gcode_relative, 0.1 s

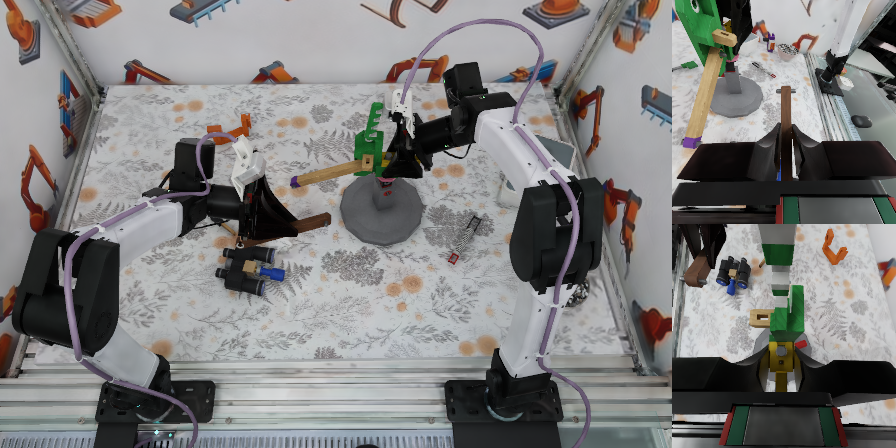R 405 -108 166, 7 85 -52, 100 -8 0, 34. L 275 68 160, -5 -99 -13, -96 1 29, 16. Camera -177 -3 948, 50 -1 -87, 0 -100 1

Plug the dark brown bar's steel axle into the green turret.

T1 G91 G1 X0.0 Y0.0 Z0.0 A0.0 B0.0 C0.0 S0.0
T2 G91 G1 X6.1 Y-5.3 Z1.5 A-0.2 B-1.0 C-0.4 S0.0
